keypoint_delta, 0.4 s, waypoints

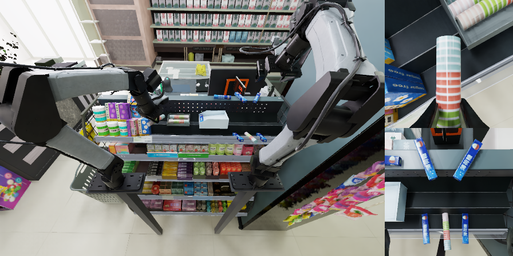R 308 248 525, 0 88 48, 100 0 0, 98. L -167 434 486, 11 96 26, 87 4 -50, 18. Camera 559, 1 71 71, 100 -1 0

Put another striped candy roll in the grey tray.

R500500500495500500504500500 L546498576567474479621475480
